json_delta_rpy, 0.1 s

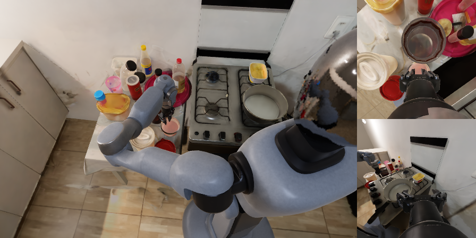R 303 -458 383, 75 31 -59, 39 -92 1, 102. L 494 194 80, 1 0 -100, 46 -89 0, 28. Camera -106 342 1113, 49 -18 -85, -33 -94 0

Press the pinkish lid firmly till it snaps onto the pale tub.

{"left": {"position": {"x": -3.1, "y": -3.2, "z": 0.6}, "rotation": {"roll": -0.1, "pitch": 0.0, "yaw": -0.1}, "grip": 0.28}}
